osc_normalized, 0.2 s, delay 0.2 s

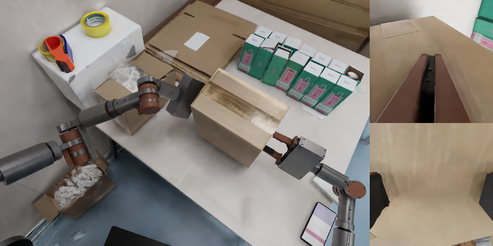R 539 -352 950, 30 95 1, -23 9 -97, 72. L 634 -79 948, 43 -55 -72, 73 -27 63, 0. Camera 133 -151 1678, 47 14 -87, 29 -96 1

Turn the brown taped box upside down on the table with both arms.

[-0.004, 0.008, 0.000, 0.099, 0.610, -0.095, -1.00, -0.003, 0.001, -0.015, 0.000, 0.000, 0.000, 1.00]
